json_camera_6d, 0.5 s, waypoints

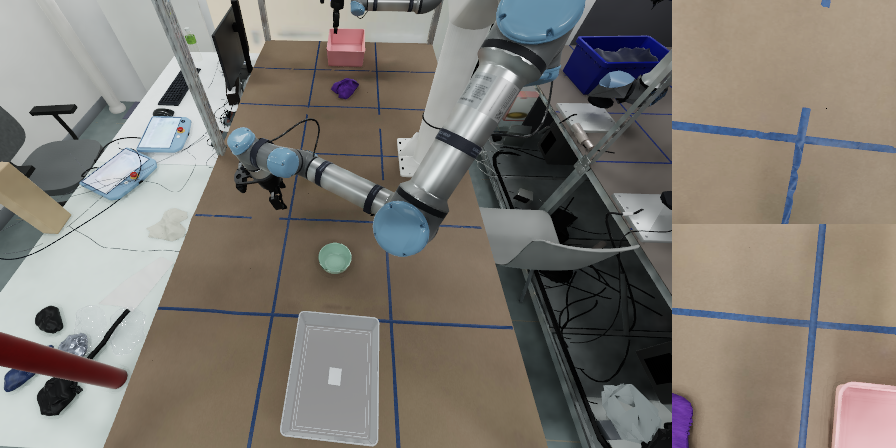R -6 -1126 1741, -10 62 78, -4 -79 61, 87. L -187 -94 1077, 23 43 88, -11 -88 46, 87. Camera 1004, 0 -58 -82
{"right": {"position": [-0.006, -1.126, 1.741], "rotation": [-0.994, -0.029, -0.104, -0.041, -0.788, 0.615], "gripper": 0.087}, "left": {"position": [-0.187, -0.094, 1.077], "rotation": [-0.967, 0.204, 0.152, -0.114, -0.882, 0.458], "gripper": 0.087}}

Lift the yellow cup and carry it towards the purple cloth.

{"right": {"position": [-0.006, -1.126, 1.741], "rotation": [-0.994, -0.029, -0.104, -0.041, -0.788, 0.615], "gripper": 0.088}, "left": {"position": [-0.120, -0.248, 1.217], "rotation": [-0.878, 0.403, 0.259, -0.261, -0.855, 0.447], "gripper": 0.087}}
